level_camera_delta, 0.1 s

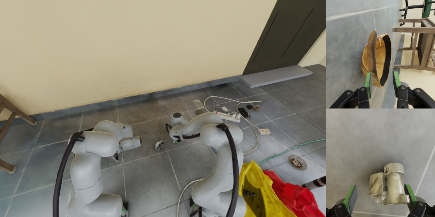R 101 1126 681, 1 100 -1, 46 -1 -89, 88. L -514 1041 512, -95 30 -12, -29 -96 -4, 42. Camera 1154, -1 72 70, 100 1 0

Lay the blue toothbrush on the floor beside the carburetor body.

R502462499500499500499 L500500500500500500500
